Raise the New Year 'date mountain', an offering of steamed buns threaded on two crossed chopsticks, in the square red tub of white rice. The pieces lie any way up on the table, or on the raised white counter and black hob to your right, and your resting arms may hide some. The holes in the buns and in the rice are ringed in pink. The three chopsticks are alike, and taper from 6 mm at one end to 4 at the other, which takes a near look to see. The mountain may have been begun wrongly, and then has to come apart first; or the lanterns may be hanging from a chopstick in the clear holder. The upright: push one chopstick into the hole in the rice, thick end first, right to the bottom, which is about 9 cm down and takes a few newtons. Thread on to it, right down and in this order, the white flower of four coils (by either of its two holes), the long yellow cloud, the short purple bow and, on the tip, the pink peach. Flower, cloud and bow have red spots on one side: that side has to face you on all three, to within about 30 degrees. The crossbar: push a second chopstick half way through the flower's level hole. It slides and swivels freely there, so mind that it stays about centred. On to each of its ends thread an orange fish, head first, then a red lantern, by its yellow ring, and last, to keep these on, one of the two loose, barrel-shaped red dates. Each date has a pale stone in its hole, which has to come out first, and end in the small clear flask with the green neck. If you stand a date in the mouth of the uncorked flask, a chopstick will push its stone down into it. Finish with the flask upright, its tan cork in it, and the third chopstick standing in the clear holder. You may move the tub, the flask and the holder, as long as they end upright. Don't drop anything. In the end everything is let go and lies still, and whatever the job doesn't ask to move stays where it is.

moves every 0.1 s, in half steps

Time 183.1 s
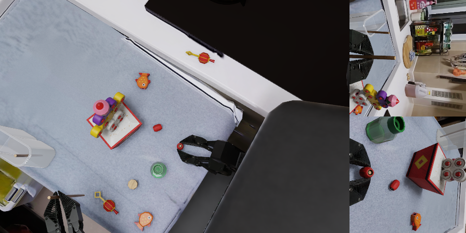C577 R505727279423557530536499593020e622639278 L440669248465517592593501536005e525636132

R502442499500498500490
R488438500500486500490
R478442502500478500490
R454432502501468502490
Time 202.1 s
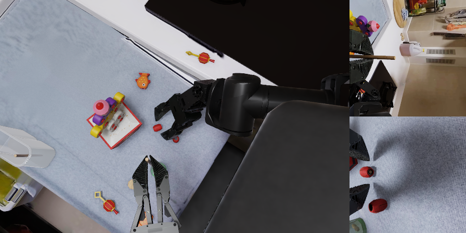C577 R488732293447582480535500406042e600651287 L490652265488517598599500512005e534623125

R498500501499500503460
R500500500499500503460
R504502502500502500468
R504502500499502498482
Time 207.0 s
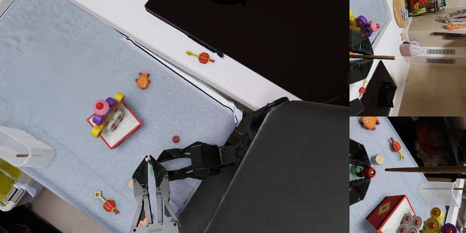C577 R489711262418557492490499599019e617640296 L490652265488517598599500512005e534623125

hold
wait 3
R501500497
R503500493
R503500493497500499490
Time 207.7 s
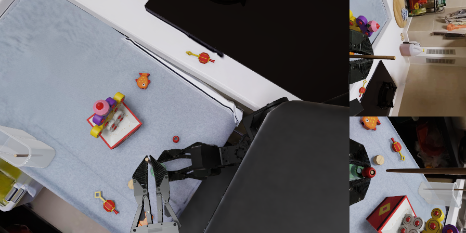C577 R490711262418557492489499599019e617640296 L490652265488517598599500512005e534623125

R503502493
R502504496
R503506498
R502506499
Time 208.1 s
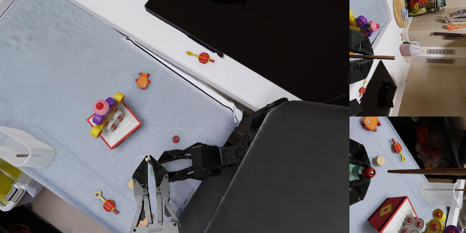C577 R490712262418557491489500599019e617640296 L490652265488517598599500512005e534623125

R501508497
R501506497
R501506497
R499504498
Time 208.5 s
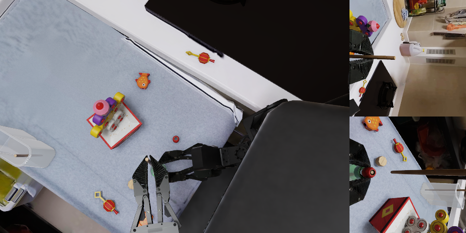C577 R490713261418557491490500599019e617640296 L490652265488517598599500512005e534623125

R499504498
R497506499
R497508499
R498506501
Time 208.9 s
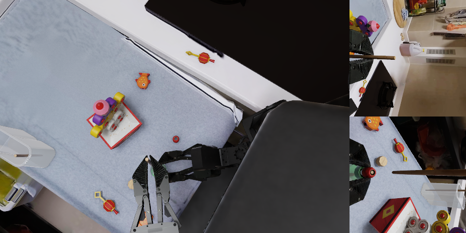C577 R490714261418557491490500599019e616641295 L490652265488517598599500512005e534623125

R500504500
R503504501
R503504501
R503504501
hold
R503504501
R500500500
hold
R500498500
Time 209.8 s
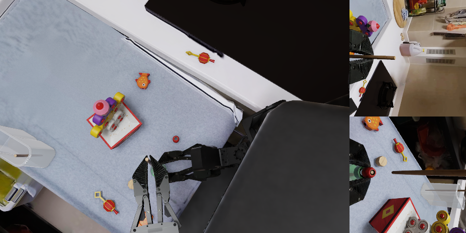C577 R490714261418557491489500599019e616641295 L490652265488517598599500512005e534623125

hold
hold
hold
L501512502
L503526501
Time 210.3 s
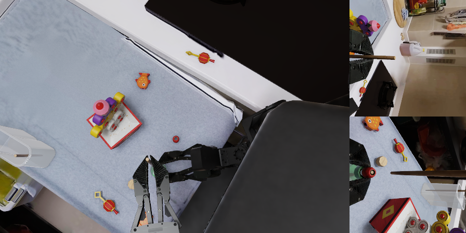C577 R490714261418557491489500599019e616641295 L490653265488517598599500512005e534624125

L501540502
L500544500
L498532501
L498522501
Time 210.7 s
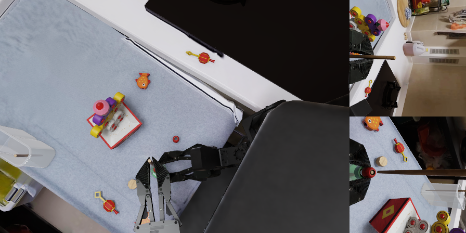C577 R490714261418557491489500599019e616641295 L490660265488517598599500512005e534626126

L499508503
hold
hold
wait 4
L499504498
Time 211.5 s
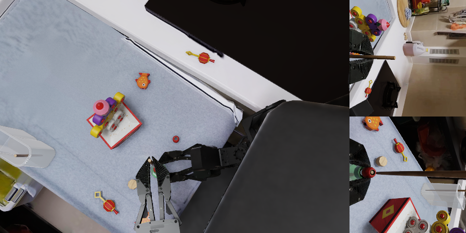C577 R490714261418557491489500599019e616641295 L490661265488517598599500512005e534626127

L499508498
L499510498
L500510500
L500508500
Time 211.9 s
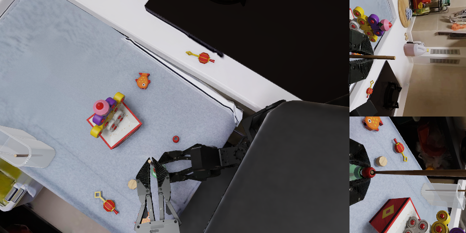C577 R490714261418557491489500599019e616641295 L490663265488517598599500512005e534627127

L500506500
L500506500
L500506500
L500510500
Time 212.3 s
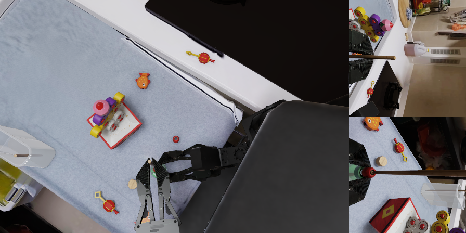C577 R490714261418557491489500599019e616641295 L490664265488517598599500512005e534627127

L502514499
L502514499
L502516499
L500516500
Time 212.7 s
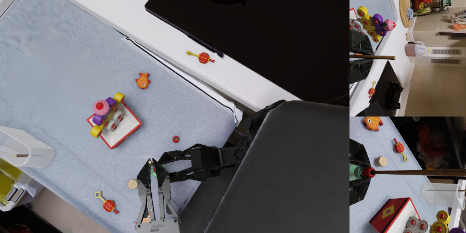C577 R490714261418557491489500599019e616641295 L490667265488517598599500512005e534628128

L500512500
L501510502
L503512501
L502512499
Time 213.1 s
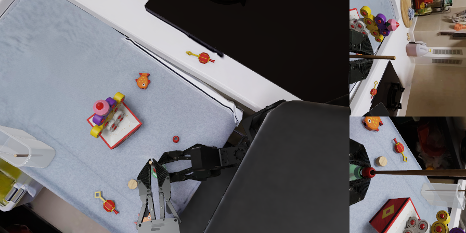C577 R490714261418557491489500599019e616641295 L490669265488517598599500512005e534629128

L502506499
hold
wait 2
L500492500
L500484500
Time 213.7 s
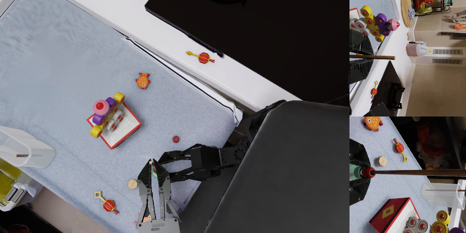C577 R490714261418557491489500599019e616641295 L490669265488517598599500512005e534628128

L500460500
L500442500
L500434500
L499440498
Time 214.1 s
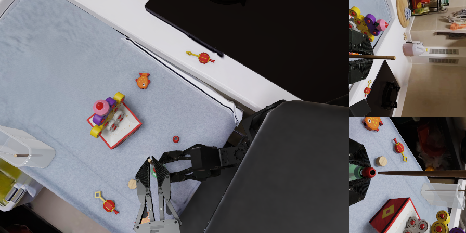C577 R490714261418557491489500599019e616641295 L490658265488517598599500512005e534625126

L499454498
L499464498
L499476498
L499484498
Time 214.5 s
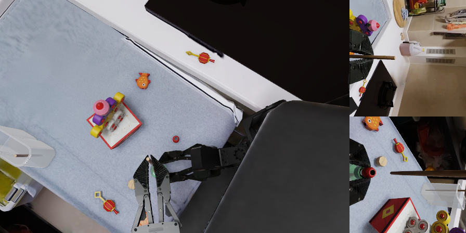C577 R490714261418557491489500599019e616641295 L490652265488517598599500512005e534623125

L499494498
hold
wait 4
R500500500500500500514
R500500500500500500514
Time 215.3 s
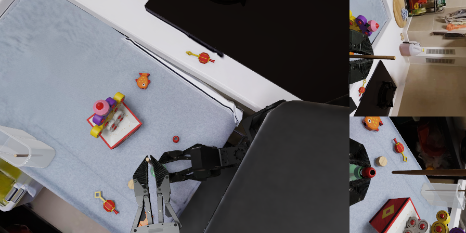C577 R490714261418557491489500599023e616641295 L490651265488517598599500512005e534623124

R500500500500500500512
R500500500500500500505
hold
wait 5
R510494501
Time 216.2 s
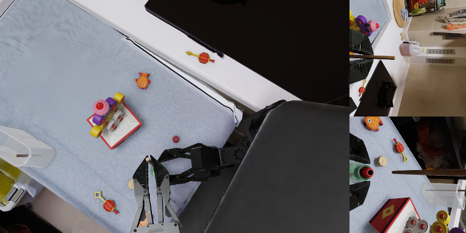C577 R490714261418557491489500599032e617640296 L490651265488517598599500512005e534623124

R520486502
R540476504
R551468504
R538474510499504503500
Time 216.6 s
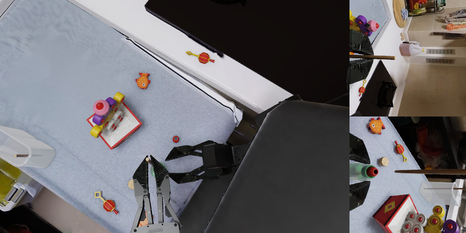C577 R496708263417556492490500600032e622635298 L490651265488517598599500512005e534623124

R518478515500508507500
R502478538500516516500
R494474560502524522500
R508484579502528522500
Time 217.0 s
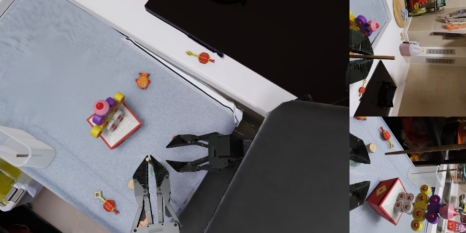C577 R496701272410543504504499600032e626632298 L490651265488517598599500512005e534623124

R517486588503526524500
R534502592502522520500
R542508589502520515500
R549516575502516511500e505488513
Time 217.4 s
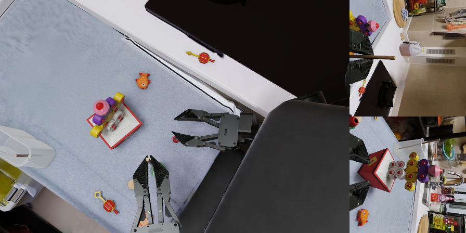C577 R501698290406528519520500598032e628630297 L490651265488517598599500512005e534623124

R554520559501512506500e504490514
R549526536
R543522521500502500500
R529518510
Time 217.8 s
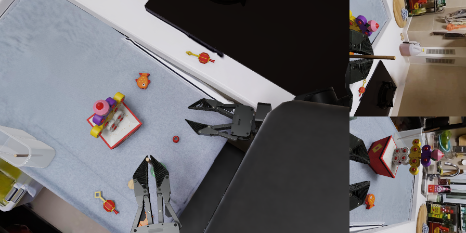C577 R510702297406525523523500597032e629628299 L490651265488517598599500512005e534623124

R521516504
R510508501
R505506501
hold
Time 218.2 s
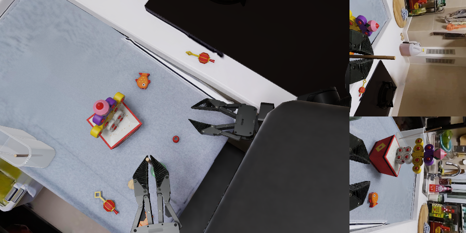C577 R511703297406526523523500597032e629628299 L490651265488517598599500512005e534623124

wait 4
Le498502501
L499500503502500496496e498502501
L499498505506498490496e495506503
L497500507508498486496e493508504
L495498508510498482496e491512505
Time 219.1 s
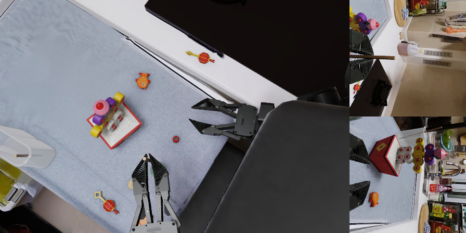C577 R512703298406526523523500597032e629628299 L489651266488514598599491513005e533624125

L491500508511496479496e489514504
L486500508513494476496e485516506
L482502509514494473496e484518507
L475504508515492470496e483520510
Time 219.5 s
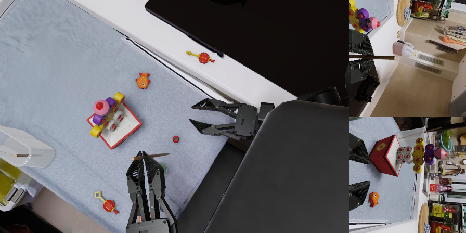C577 R512703298406526523523500597032e629628299 L487650267486507599595473516005e531627126

L465506507517490466496e481520511
L458512504516488465496e479522512
L449516500515486463496e478522511
L441520498516484460496e477522512
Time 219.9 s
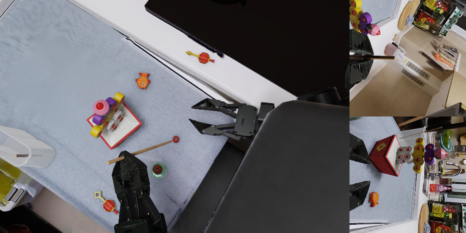C577 R512703298406526523523500597032e629628299 L476652267476499597580443519005e526631128

L434530495514484461496e475522513
L430538493513482460496e475522513
L424544489513480460496e473520514
L422550486510478459496e473520514
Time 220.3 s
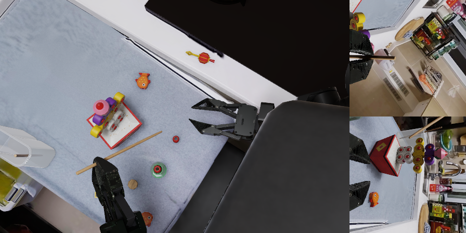C577 R512703298406526523523500597032e629628299 L461660265462499592555419522005e521635131

L420558480509478460496e473518514
L424564478509478460496e473518514
L425572475507476461496e474516515
L428574473505476462496e476516514
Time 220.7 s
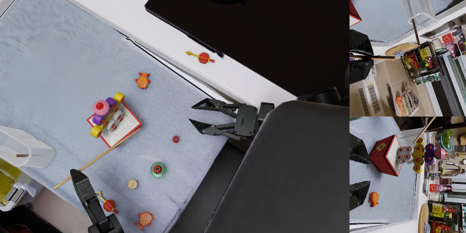C577 R512703298406526523524500597032e629628299 L445674260447508584523406524005e516638133

L433576470504478463496e476514514
L438574470503478466496e475512513
L445572470502480468496e477512512
L455570471501482471496e479510512
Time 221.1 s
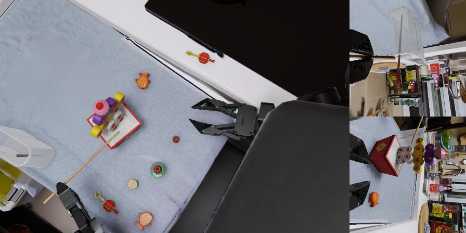C577 R512703298406526523524500597032e629628299 L433690253438521576494403522005e512641135

L459564471501482474496e481508511
L467558476501484478496e483508510
L473548479500488481496e486506508
L480540482500490484496e490504506
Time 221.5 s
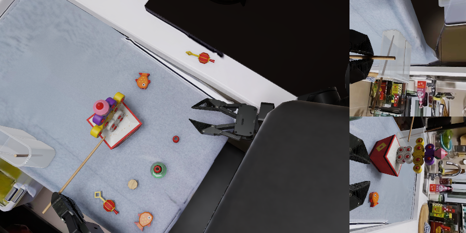C577 R512703298406526523524500597032e629628299 L427701248435531569476405520005e509642137

L485528486501492490496e491502505
L490516492500496496496e495502503
L498506497e498500501
hold
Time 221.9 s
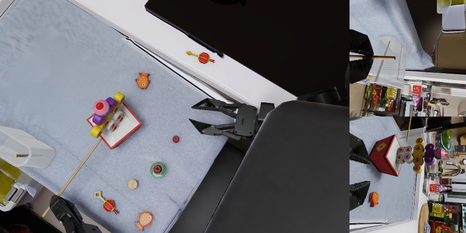C577 R512703298406526523524500597032e629628299 L425704246434534567472406520005e508642138

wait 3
L505500509
L511500519
L513500522
L511498519
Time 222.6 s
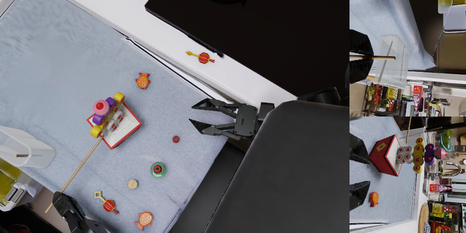C577 R512703298406526523524500597032e629628299 L427704249434534567472406520005e509643139

L506498510
L503500505
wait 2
L504500502
L508500505
